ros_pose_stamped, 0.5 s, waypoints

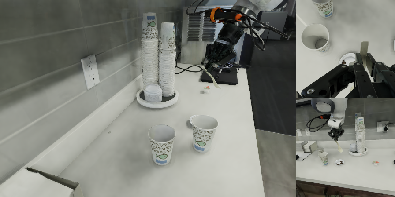R 561 -46 253, 18 51 -84, 95 -31 2, 11. Camera 222 535 475, 68 -56 -47, -65 -76 -4
pose: {position: {x: 0.5612, y: -0.0458, z: 0.2530}, orientation: {x: -0.775, y: -0.566, z: -0.232, w: 0.158}}
gripper: {position: 0.0108}

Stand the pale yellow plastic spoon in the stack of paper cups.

pose: {position: {x: 0.5118, y: 0.0449, z: 0.2638}, orientation: {x: -0.718, y: -0.529, z: -0.366, w: 0.266}}
gripper: {position: 0.0001}
